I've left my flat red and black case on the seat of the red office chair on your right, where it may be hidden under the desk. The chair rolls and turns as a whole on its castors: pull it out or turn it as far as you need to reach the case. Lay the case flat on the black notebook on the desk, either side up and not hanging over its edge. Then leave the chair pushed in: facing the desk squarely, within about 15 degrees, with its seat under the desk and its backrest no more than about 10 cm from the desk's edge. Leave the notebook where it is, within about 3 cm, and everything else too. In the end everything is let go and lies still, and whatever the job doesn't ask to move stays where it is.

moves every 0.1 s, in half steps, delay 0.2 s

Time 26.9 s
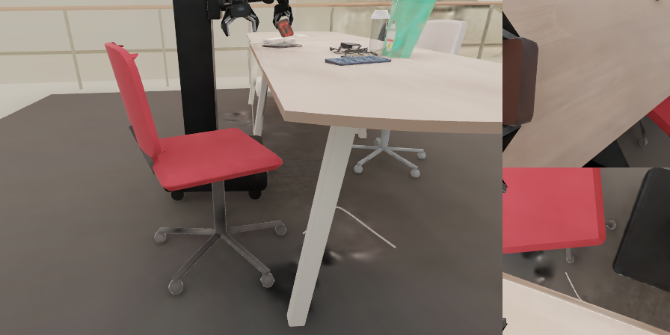C525 R487526609511599499593490535106e418429636 L544521770501585448411524538073e467471837

R378476404502502508500 L498518580530512490490
R378476408 L498516578528512490490
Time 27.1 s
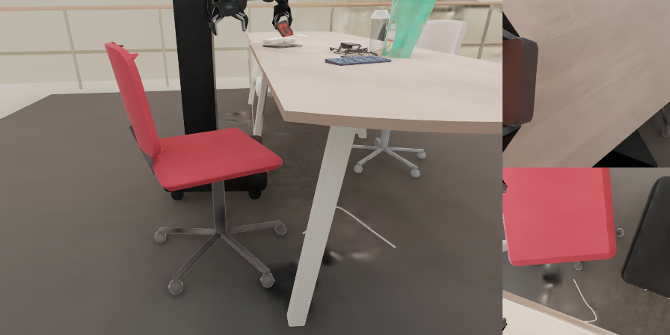C525 R476525599512599497593490535106e418423637 L544523778502590457414523545073e467467840

R378476414500502504500 L500516578528514488490
R374478422498502502500e510472486 L500518578530512488490
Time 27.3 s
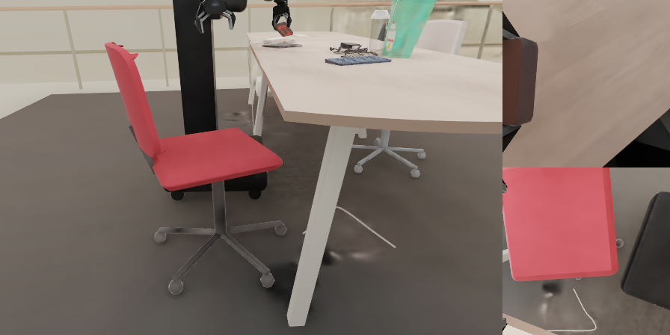C525 R464522590510599498593491535106e419418635 L543525786504594467417521551073e465464842

R372480424494502502500e510474488 L498516578530512490490
R366482436492502502500 L498516576528512490490
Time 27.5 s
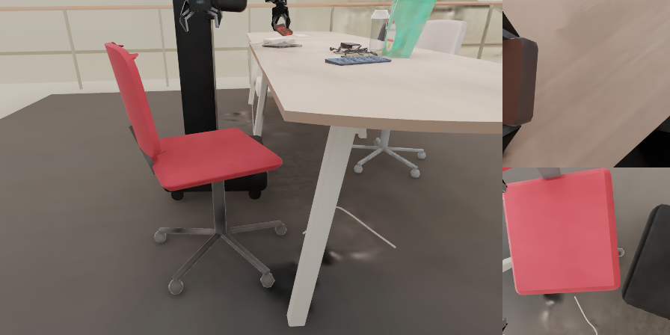C525 R452520582510599499593491535106e420416634 L543527794507597477420519557073e464461843

R366486444490500500500 L500516576528512488490
R362488452484500500500 L500516572526512490490
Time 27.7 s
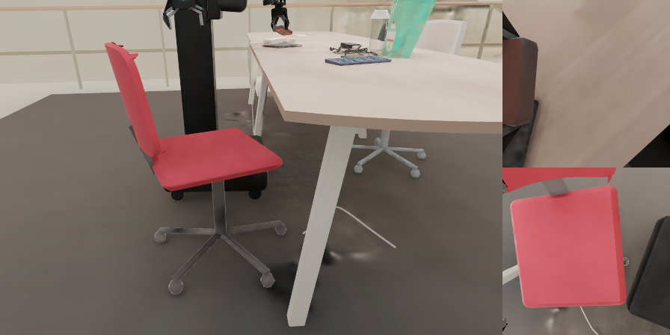C525 R438519575511599496593491535106e421414633 L543529802510599488424515563073e462459843

R358490460482502500500 L498514570526512492490
R360492466482502498500e498502504 L500512562522510492490
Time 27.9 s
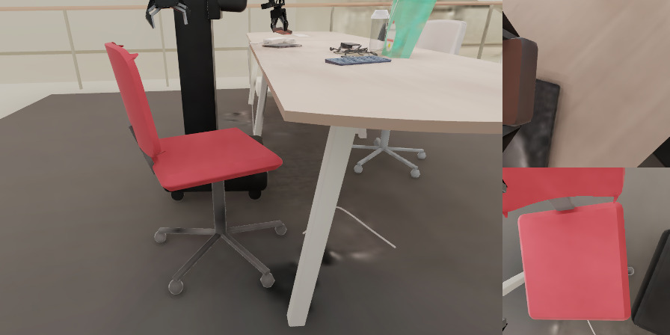C525 R425517569512599492593492536106e420413634 L543530810514599498427512568073e460457844

R368494466482502498500e502512494 L498512552518508492490
R380492474486500502500 L500510542516506492490
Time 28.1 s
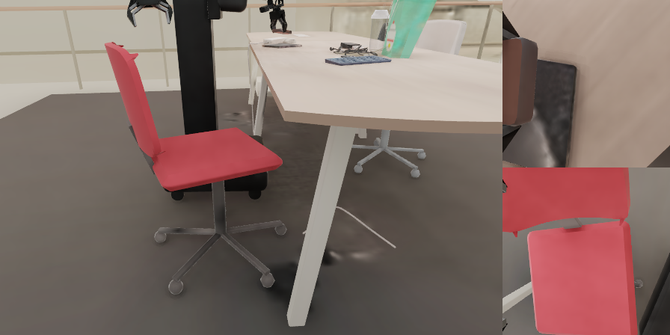C525 R411516565513598485593493537106e420414635 L543532818517598507431507572073e459455843

R402496476488500500500 L500508534512506494490
R430500480490500498500 L500506526510506496490
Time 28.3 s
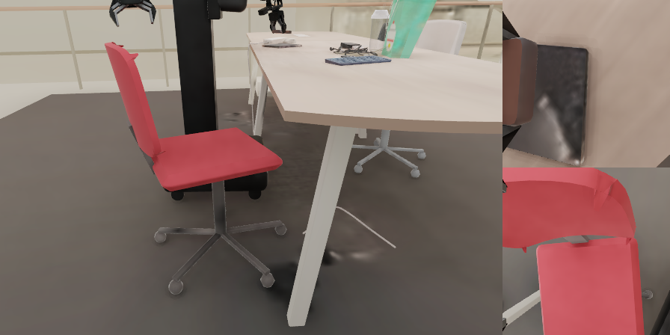C525 R398515562514597479593495537106e420415635 L543533823520597513433504574073e457455843

R446500484492500500500 L500504524508504498490
R474500490 L502502510
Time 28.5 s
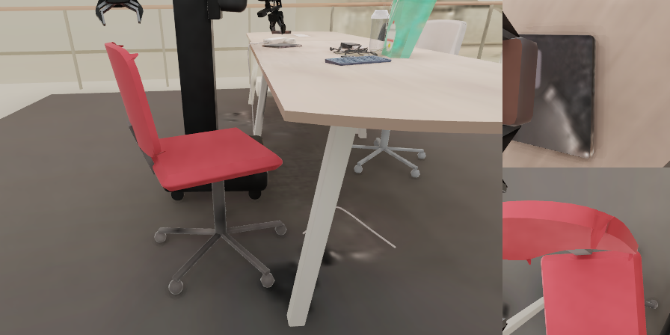C525 R389515560514596475593496537106e420419634 L542533826522596517434502575073e456454843

R494500494 L504500502
R502500496 L504500498
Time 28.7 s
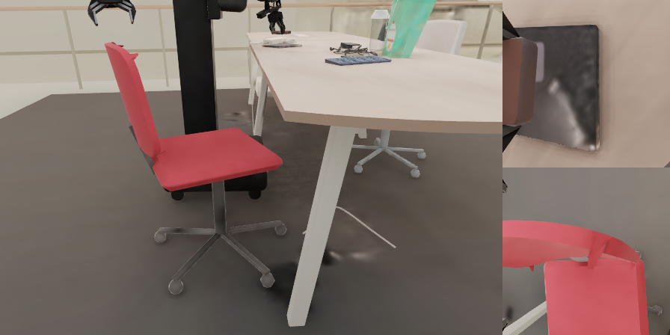C525 R384515559514595473593497537106e420422633 L542534828523595519435500576073e455454843

R500498496
hold
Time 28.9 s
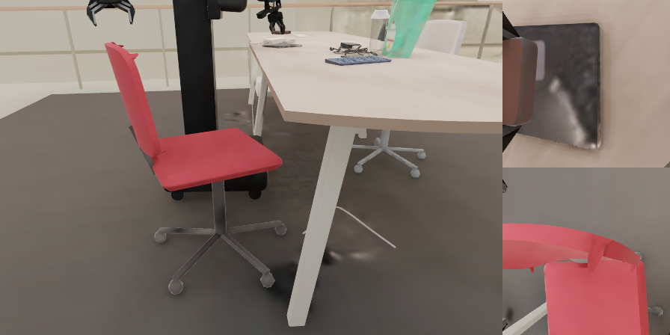C525 R384515559514595473593497537106e420422633 L542534829523595520435500576073e455454843

hold
hold
hold
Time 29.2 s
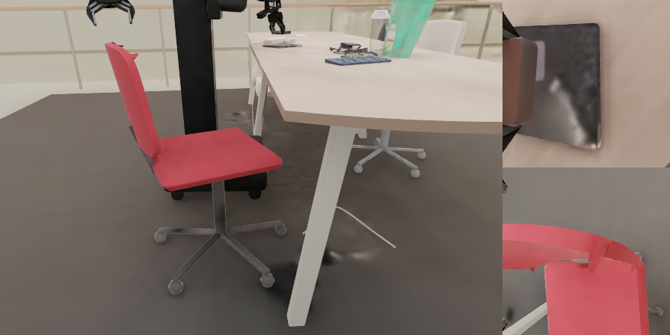C525 R384515558514595473593497537106e420422632 L542534829523595520435500576073e456454843

hold
hold
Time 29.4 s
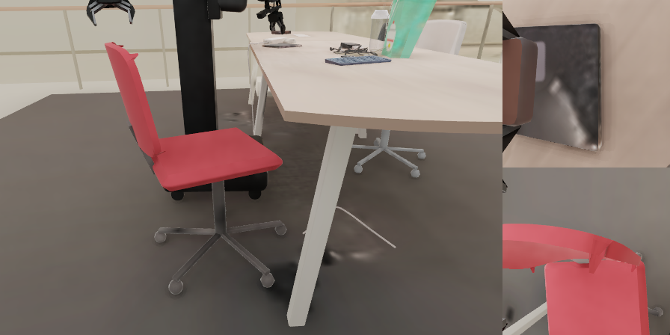C525 R384515558514595473593497537106e420422632 L543534829523595519435500576073e456454843

R502522498 L500516500
R502544498 L500530498
R506566498 L498542498
R506574496 L498548496
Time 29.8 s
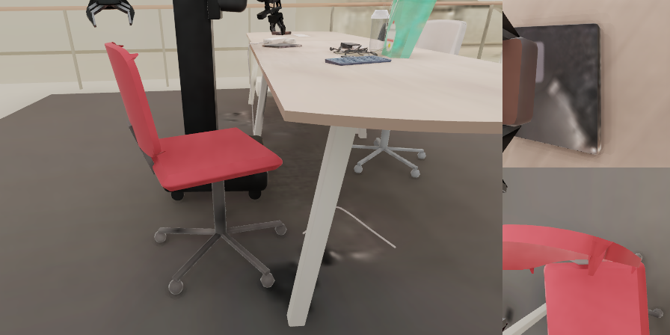C525 R384517558514595473593497538106e421424632 L543536828523595519435501576073e456454843

R508572496 L498546496
R506566496 L498542496
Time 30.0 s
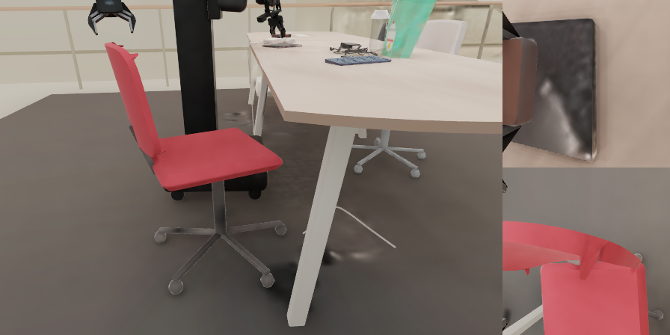C525 R384524558514595473593497538106e422429630 L543540828524595519435501576073e457455843

R504548498 L500532498500500498490
R504536500 L500522498
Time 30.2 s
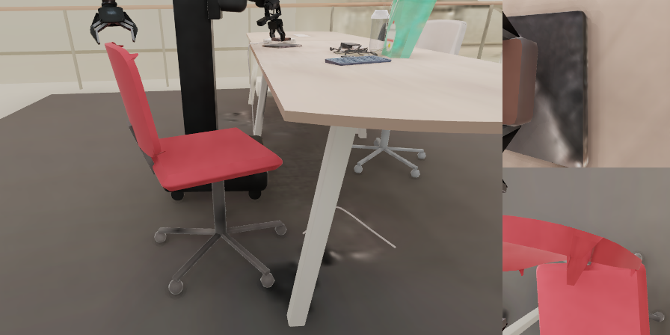C525 R384531557514595473593497538106e423435628 L543545828523595519435500576073e458457843

R502518500 L498512498
R502508500 L498504500
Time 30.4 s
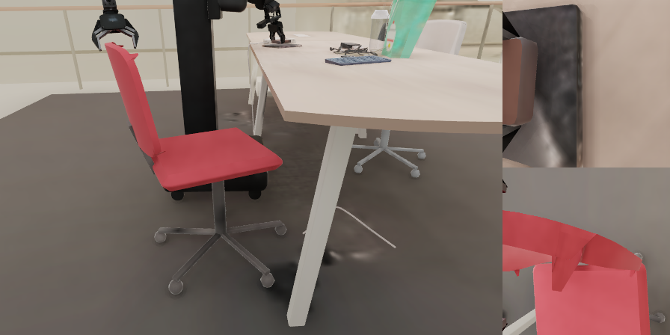C525 R385535557514595473593497538106e425439627 L543548828524595519435501576073e459458843

hold
hold
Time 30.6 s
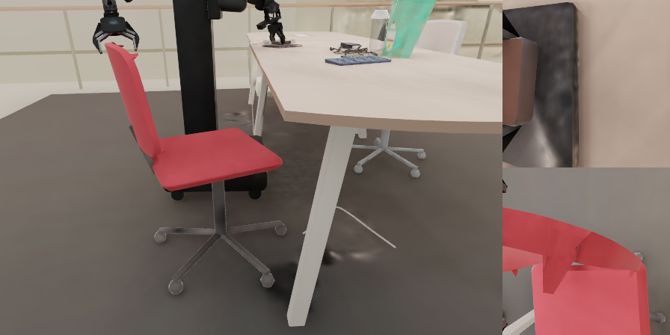C525 R385537557514595473593497538106e426441626 L543549828524595519435501576073e459458842

hold
hold
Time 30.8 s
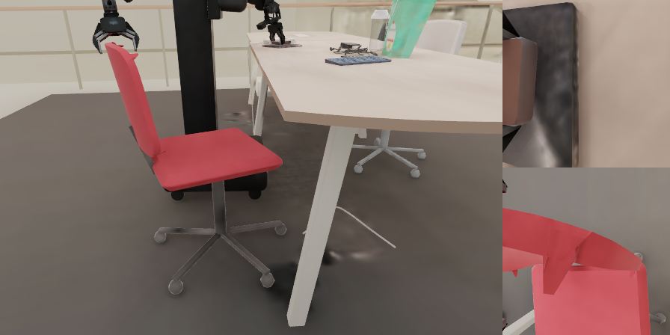C525 R385537557514595473593497538106e426441626 L543549828524595519435501576073e459458842

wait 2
R500498500500500498460 L500500500500500500535
R500496500500500498460 L500500500500500500535
R498498500500500500460 L500498500500500500530
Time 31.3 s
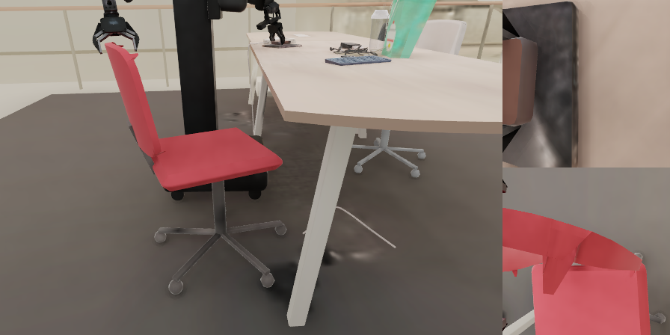C525 R385537557514595473593497538102e426441626 L543549828524595519435501576075e459458842

R500496500500500500460 L500498500500500500511
R506498500500500498460
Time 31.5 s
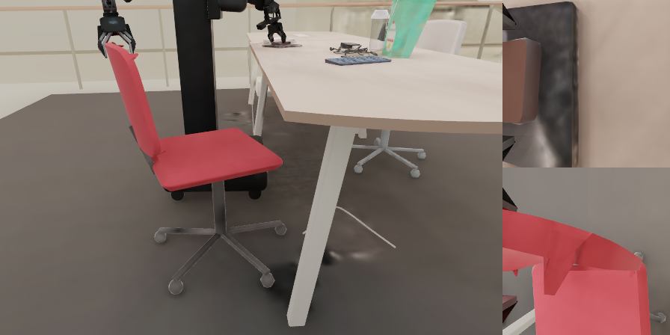C525 R384537557514595473593497538074e426441626 L543549828524595519435501576101e459458842

R506498500500500498460
R520498504500500498460 L496484494
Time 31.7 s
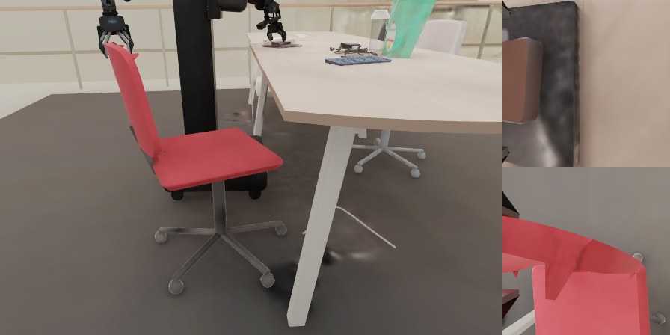C525 R384536557514595473593497538067e426441626 L543549828524595519435501576107e459458842

R532498506500502498460 L494470492
R554498510 L490450490
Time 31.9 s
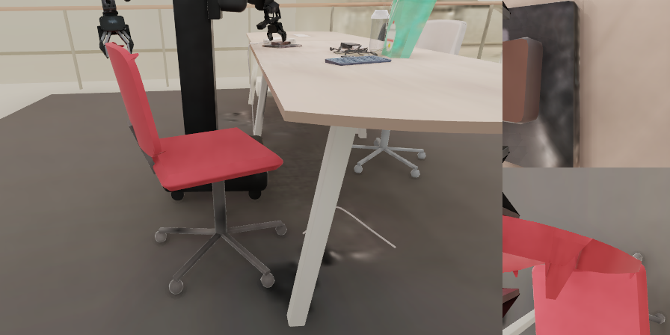C525 R384536557514595473593497538066e426441626 L543549828524595519435501576107e459458842

R568498508500500496490 L486436488
R588498512500500496490 L484430486
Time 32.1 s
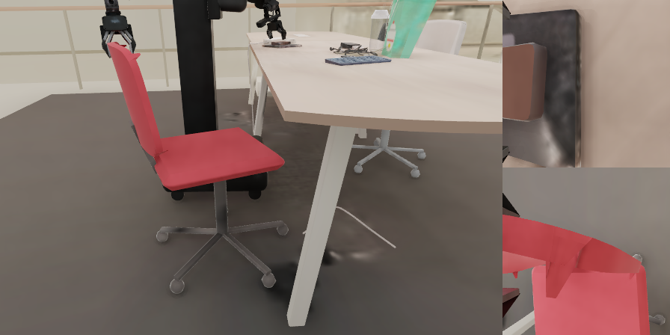C525 R387536558513595473593498536066e423437629 L542544827524595519435501576107e457457842

R600498514500502496490 L484428488
R608496516500502494490 L486436490
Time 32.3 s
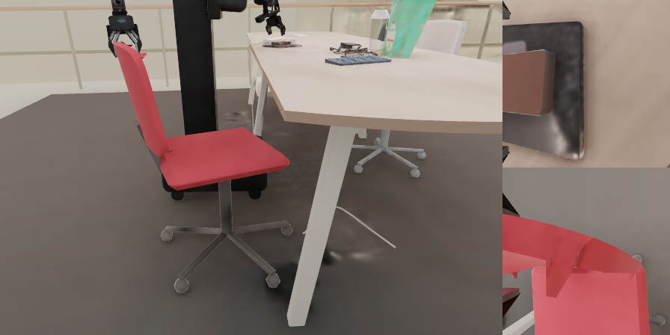C525 R391536559512595472594498535065e421434632 L540539826524595519435501576107e455455842

R608496518500502494490e492462516 L490444492
R606496520500502496490e496462508 L492458494
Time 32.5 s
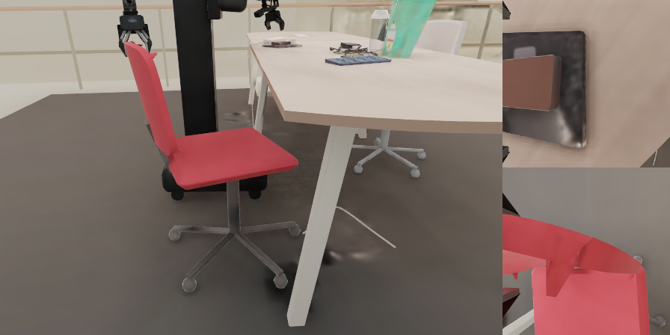C525 R401536561511595472594499533065e419429636 L538531824524595519435501576107e451453841

R600496520500502498490 L496470494
R596496522502504498490 L498484496
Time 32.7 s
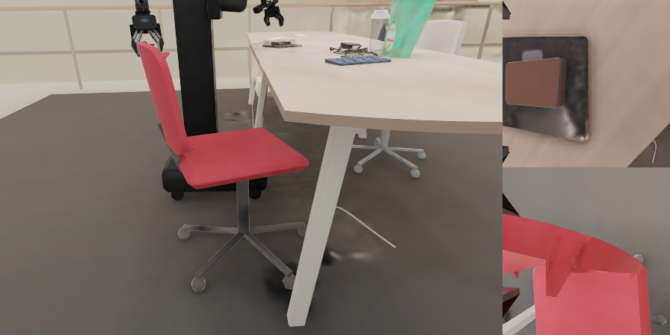C525 R409536563512595471595498531065e418427638 L537526823524595519435501576107e449452840

R594496524502504498490 L498494498
R596496522500504496490e502482498
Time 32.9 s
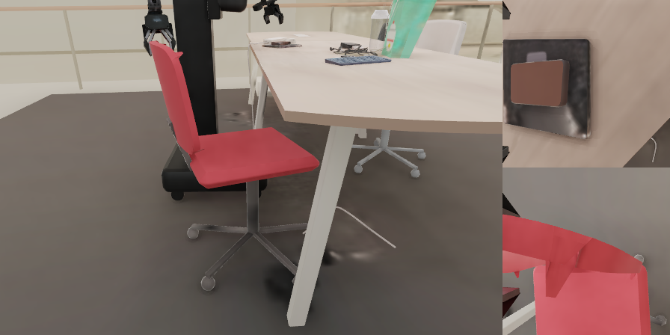C525 R421535565511595471596498529065e417424639 L537523823524595519435501576107e448451840

R600496520500504496490e504482492
R600496518500504498490
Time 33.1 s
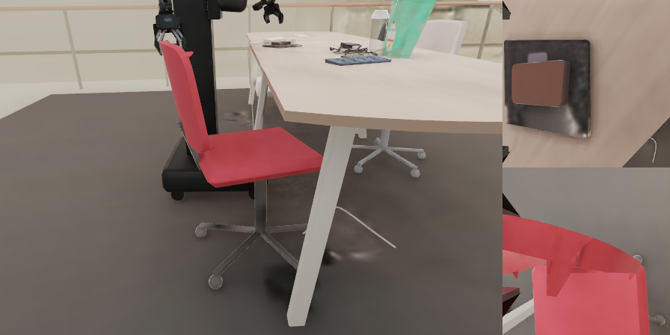C525 R430535568510595471596498526065e417423640 L537523823524595519435501576107e448451840

R602496518500506498490
R602496520500506496490
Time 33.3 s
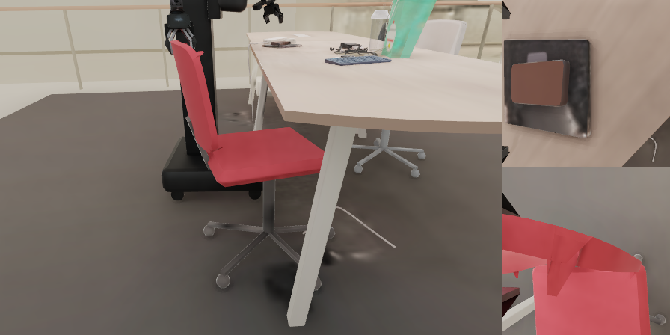C525 R439535570509595471597498524065e417422639 L537523823524595519435501576107e448451840

R602498518498506496490e508500482
R602498520498508496490e510500476
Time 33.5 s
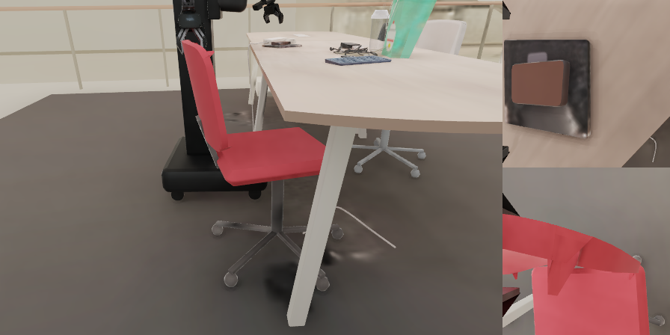C525 R448535572508595471598498521064e417423639 L537523823524595519435501576107e448451840

R600498522500508496490
R598498526500508496490
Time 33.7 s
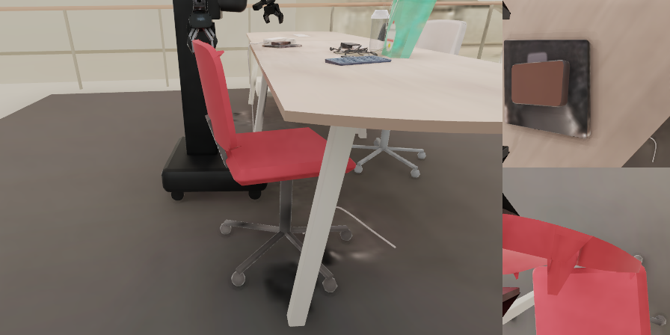C525 R457535574507595470599498517064e418424637 L537523823524595519435501576107e448451840

R598500524500508496490
R600500524500508496490e516532472
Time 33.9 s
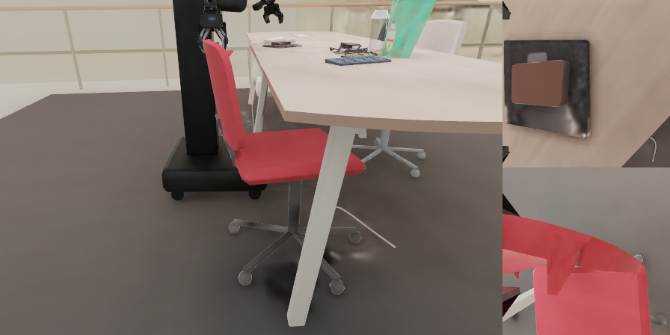C525 R466535576506595470599498513064e419426635 L537523823524595519435501576107e448451840

R600500524500508496490e518534468
R586500524502508496490
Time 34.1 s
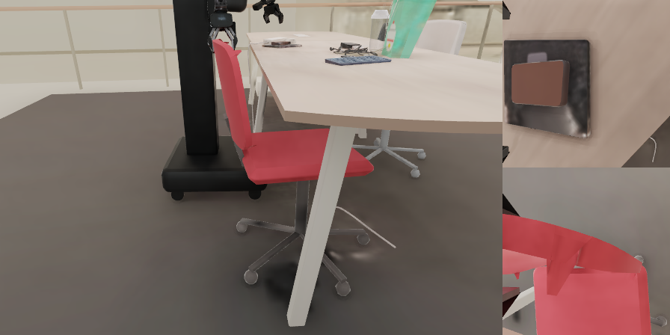C525 R473535578505595469599498510064e419428635 L536523823524595519435501576107e448451840

R574502524502506496490
R554502518
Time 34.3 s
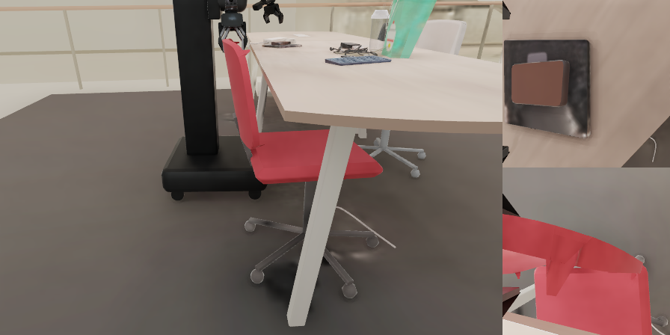C525 R484535580504595469600498505064e421433631 L536523823524595519435501576107e448451840

R544502516502504496490
R524502512
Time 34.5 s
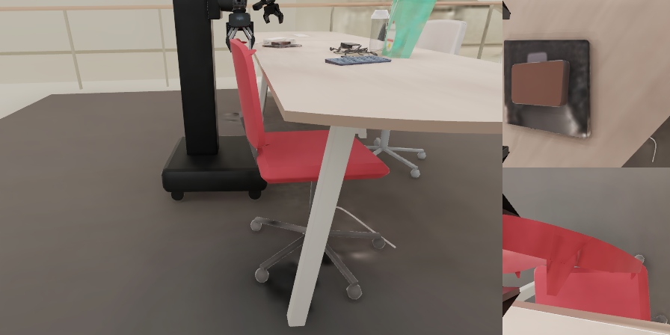C525 R490535582503595469600498503064e423436629 L536523823524595519435501576107e448451840

R512502508
R502502504
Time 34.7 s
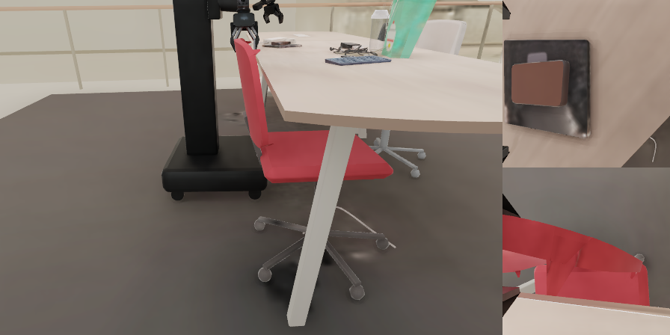C525 R493535583503595469600497502064e424438628 L536523823524595519435501576107e448451840

R502502504
R502502504
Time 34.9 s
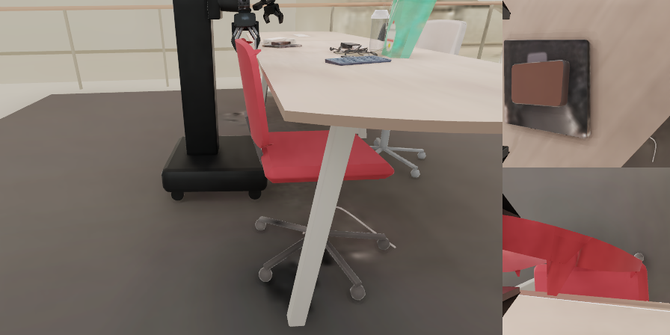C525 R494535583504595469600497501063e424439628 L536523823524595519435501576107e448451840

R502502504
R502502504
R502502504
R502502502500498500540
R502502502500498500540
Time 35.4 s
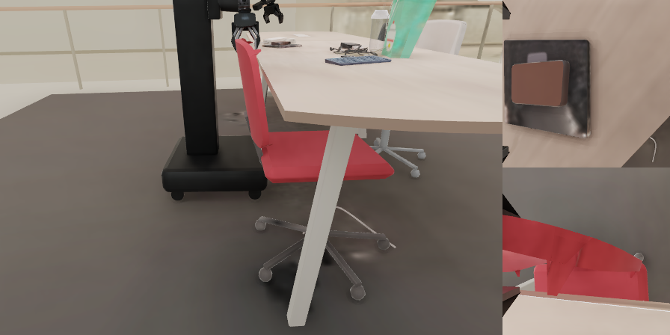C525 R494535583504595469600497501063e424439628 L536523823524595519435501576107e448451840

R502500502500500500538
R502498500500500500519
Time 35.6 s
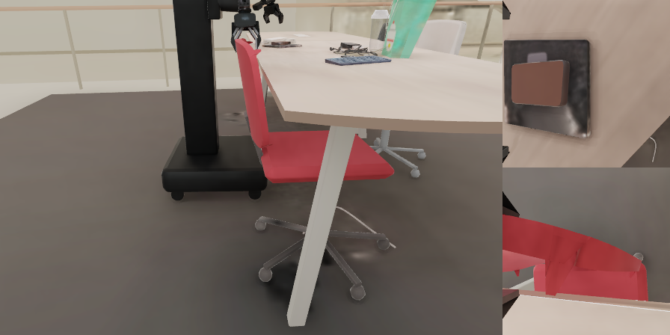C525 R494535583504595469600497502077e424439628 L536523823524595519435501576107e448451840

R500480502500500500506
R498462502
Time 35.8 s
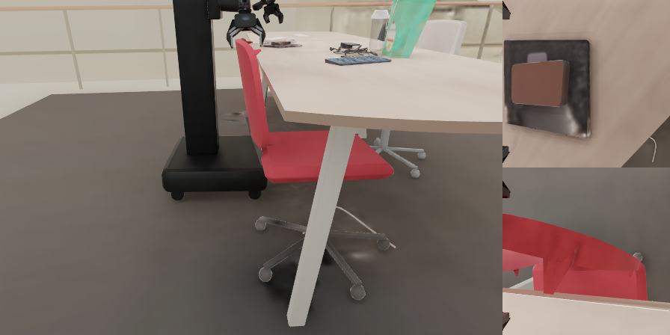C525 R494535584504595469600497502100e424439628 L536523823524595519435501576107e448451840

R494436504
R492418506
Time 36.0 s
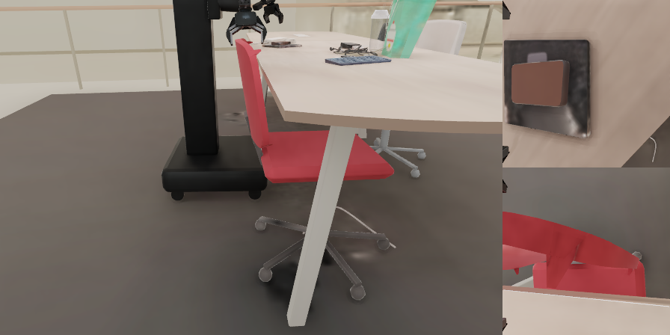C525 R495533584504595470600496502106e423437629 L536523823524595519435501576107e448451840

R492416504
R492422504
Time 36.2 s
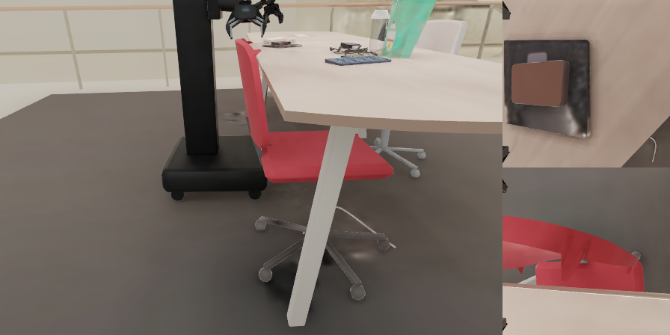C525 R494526585504595470600496502106e422434630 L536523823524595519435501576107e448451840

R494440502
R494454500e496458506
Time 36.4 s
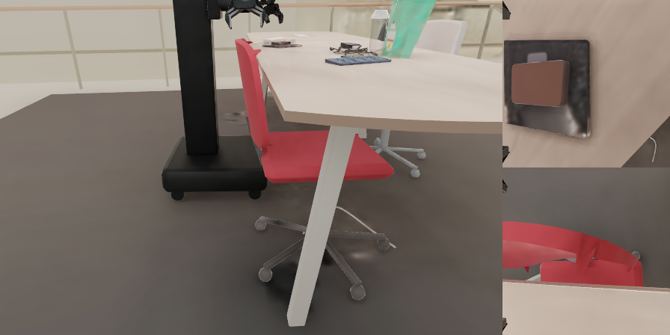C525 R494518586504595470600496502106e420429632 L536523823524595519435501576107e448451840

R496476500e500470502
R494492496
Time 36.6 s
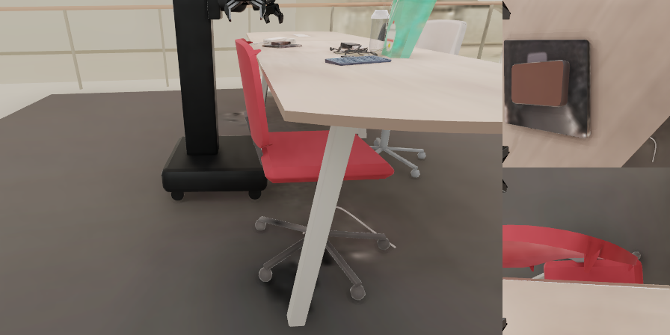C525 R494512587505595470600496502106e419426634 L536523823524595519435501576107e448451840

R498498498
hold
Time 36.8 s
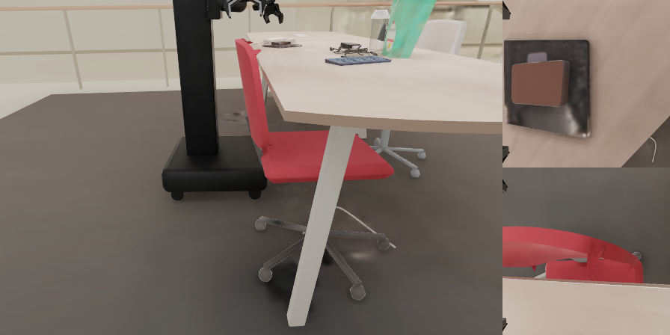C525 R494510587504595470600496502106e419423634 L536523823524595519435501576107e448451840

hold
hold
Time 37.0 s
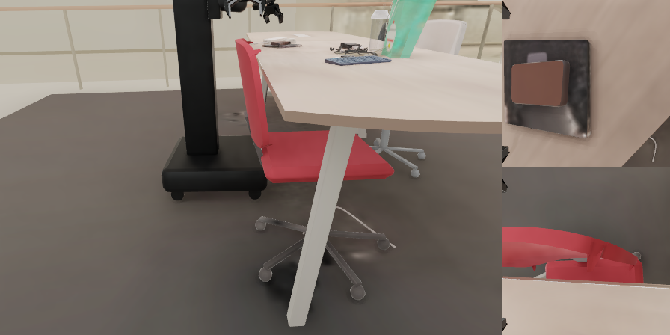C525 R493510587504595470600496502106e419423634 L536523823524595519435501576107e448451840

hold
hold
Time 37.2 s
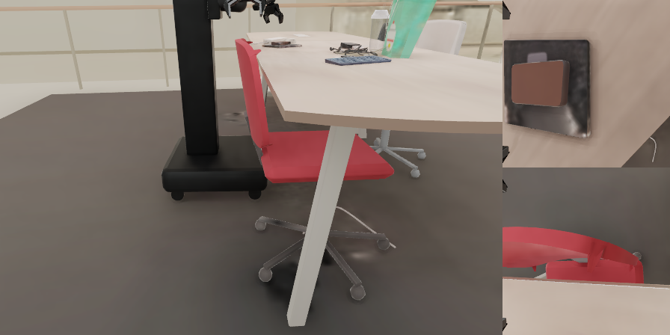C525 R493510587504595469600496502106e419423634 L536523823524595519435501576107e448451840

hold
hold
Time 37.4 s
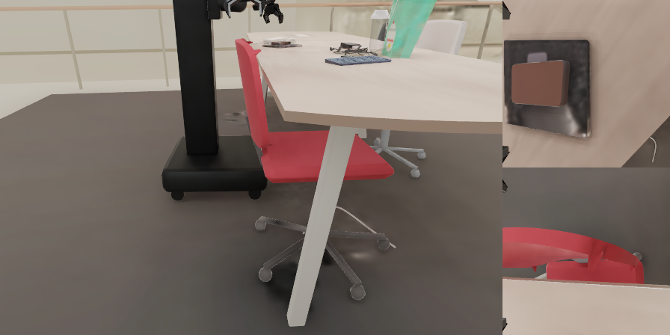C525 R493510587504595469600496502106e419423634 L536523823524595519435501576107e448451840

hold
hold
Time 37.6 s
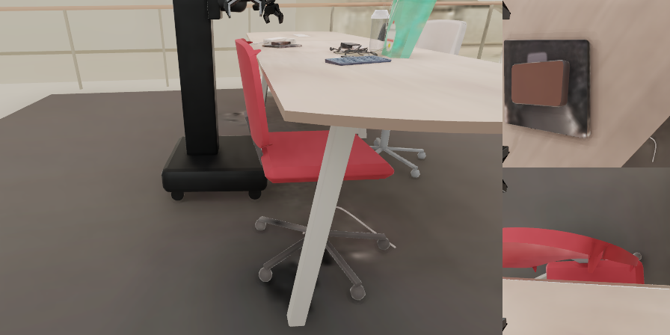C525 R493510587504595469600496502106e419423634 L536523823524595519435501576107e448451840

hold
hold
